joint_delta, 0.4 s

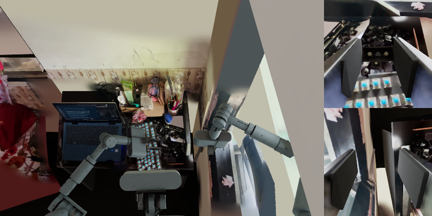R joints 30 59 10 -91 77 93 -116, 468 -257 188, 0 0 -100, 9 100 0, 48. L joints -157 -89 129 -82 -56 61 57, 536 -11 89, 8 -82 -57, -100 -7 -3, 35. Camera 52 -25 1397, 48 -1 -88, -3 -100 0

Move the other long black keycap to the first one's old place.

R500500500500500500500499 L473337442688566477576493
